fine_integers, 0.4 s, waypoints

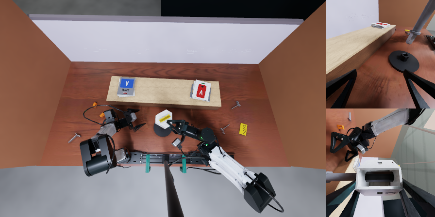R 172 -2 259, 31 94 11, -13 -7 99, 74. L 248 172 90, 42 -86 -30, -90 -44 0, 98. Camera 23 32 896, 34 -1 -94, 1 -100 1
17249,-239,25858,2085,18965,20884,7384,24813,17177,9044,18094,-11246,13176,9811

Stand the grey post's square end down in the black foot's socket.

17223,-276,24757,2255,19120,20761,5540,24822,17176,9034,18090,-11260,13185,9809
